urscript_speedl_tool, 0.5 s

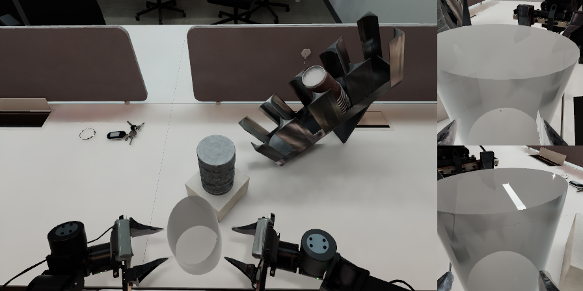R 28 586 159, -95 19 27, 27 1 96, 65. L -141 582 158, 94 20 28, 28 1 -96, 65. Camera 733, -1 80 61, 100 1 0

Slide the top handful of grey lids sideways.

speedl(in_tool([0.040, 0.078, -0.051, 0.04, 0.17, 0.77]), a=5) # right
rq_move(99) # right
speedl(in_tool([0.089, -0.003, -0.026, 0.00, 0.00, 0.00]), a=5) # left
rq_move(69) # left
